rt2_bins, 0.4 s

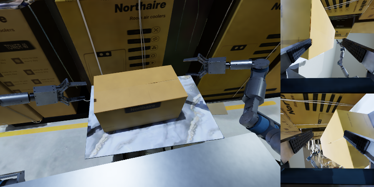R 621 -402 349, 53 76 -38, -22 -31 -93, 91. L 545 179 352, 29 -88 -37, 12 -35 93, 92. Base. Head -12 52. Camera 51 -12 893, 61 -12 -78, -20 -98 0

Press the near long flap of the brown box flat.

0 123 124 125 130 127 127 5 127 130 129 127 128 127 3 128 128 128 128 128
